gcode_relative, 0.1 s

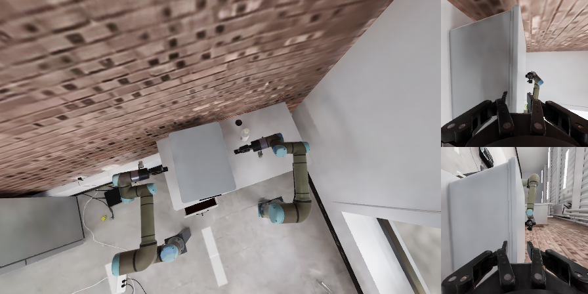R 520 -232 1037, 7 97 -22, 2 22 98, 45. L 564 258 1036, -7 -97 -22, -1 -22 98, 45. Camera 303 -39 2309, 22 -8 -97, -33 -94 0

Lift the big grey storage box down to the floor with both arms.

T1 G91 G1 X-0.8 Y0.1 Z-0.2
T2 G91 G1 X1.4 Y-0.5 Z0.1 A0.0 B0.0 C0.0 S45.2
